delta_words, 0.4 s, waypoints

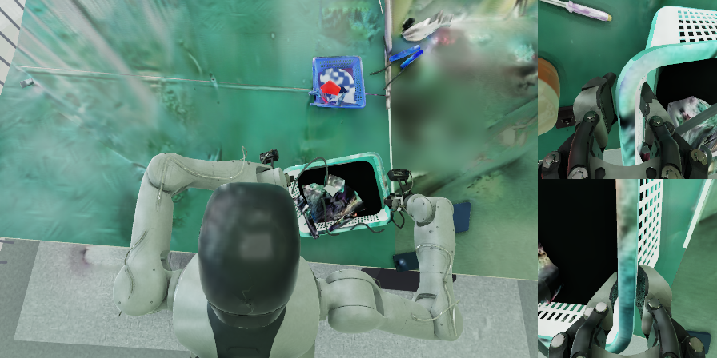R 461 1185 287, -22 91 36, 98 19 10, 18. L 75 1182 361, 27 91 31, 92 -34 19, 24. Camera 1330, 1 95 30, 100 -1 0

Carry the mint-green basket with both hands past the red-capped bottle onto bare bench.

R left 81 up 93 away 119 tipaway 1 tipright 1 close 18 L left 84 up 89 away 115 tipaway 1 ccw 1 close 24
